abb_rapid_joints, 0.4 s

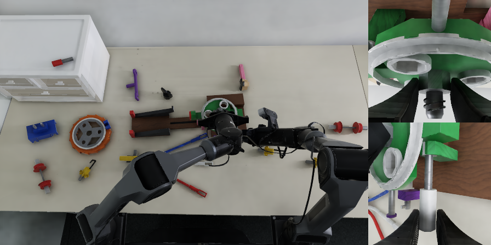R joints -2 108 -39 81 49 -71, 304 -149 63, 22 72 -65, 5 -68 -73, 15. L joints -60 132 -100 53 53 87, 380 -77 92, 70 6 -71, -8 100 0, 30. Camera -11 4 989, 37 5 -93, 2 -100 -4
T_ROB_R: MoveAbsJ [-2.4,107.6,-39.1,80.9,49.0,-70.8], vmax, fine, tool0;
T_ROB_R: g_MoveTo 15.4;
T_ROB_L: MoveAbsJ [-59.9,131.8,-99.6,52.5,53.3,87.2], vmax, fine, tool0;
T_ROB_L: g_MoveTo 29.9;

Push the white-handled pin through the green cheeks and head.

T_ROB_R: MoveAbsJ [-2.2,108.3,-40.5,80.6,49.0,-69.8], vmax, fine, tool0;
T_ROB_R: g_MoveTo 0.0;
T_ROB_L: g_MoveTo 0.0;
